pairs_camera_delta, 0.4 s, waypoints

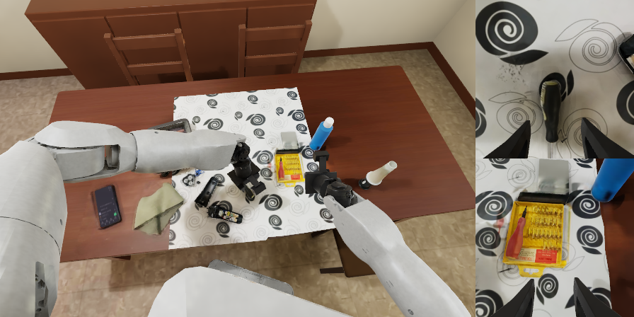R 262 59 842, -7 -23 97, 99 -9 5, 34. L 36 105 898, 18 65 74, -82 51 -26, 44. Base. Head 17 63. Camera 920, 0 -45 -89

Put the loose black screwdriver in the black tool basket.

R: position x=+0 y=+0 z=+0 rotation rx=+0.1 ry=+0.0 rz=+0.0 | L: position x=+0 y=-1 z=+6 rotation rx=+0.4 ry=-0.5 rz=-0.4 grip=+1
